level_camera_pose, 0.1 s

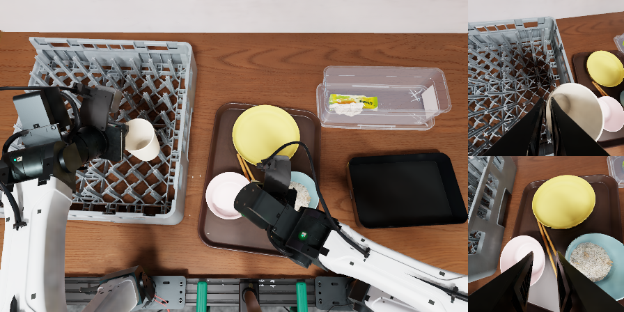R 58 679 170, -17 76 63, 98 21 1, 33. L -237 576 265, 21 77 60, 97 -7 -24, 9. Camera 791, 0 94 34, 100 1 0
R514670292483576563598521501033 L441644316521577560597493476009

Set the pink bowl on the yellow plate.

R514671292483576563598521501032 L441644316521577560597493476000
